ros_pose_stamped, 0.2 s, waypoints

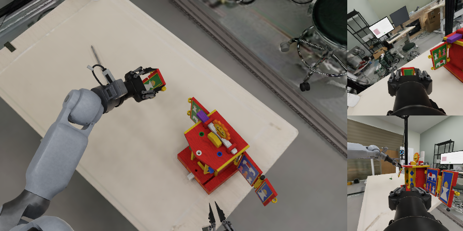R 377 127 123, 47 88 -9, 88 -47 0, 16. L 518 515 178, 87 -2 -49, -23 -90 -37, 53. Camera 106 -6 1335, 28 31 -91, 74 -67 0
right_pose: {position: {x: 0.3766, y: 0.1273, z: 0.1228}, orientation: {x: -0.633, y: -0.380, z: -0.579, w: 0.346}}
right_gripper: {position: 0.0163}
left_pose: {position: {x: 0.5180, y: 0.5151, z: 0.1778}, orientation: {x: -0.839, y: 0.199, z: -0.495, w: 0.105}}
left_gripper: {position: 0.0531}

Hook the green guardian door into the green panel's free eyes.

right_pose: {position: {x: 0.3766, y: 0.1274, z: 0.1229}, orientation: {x: -0.633, y: -0.379, z: -0.579, w: 0.346}}
right_gripper: {position: 0.0154}
left_pose: {position: {x: 0.5244, y: 0.4594, z: 0.2063}, orientation: {x: -0.799, y: 0.028, z: -0.601, w: 0.011}}
left_gripper: {position: 0.0375}
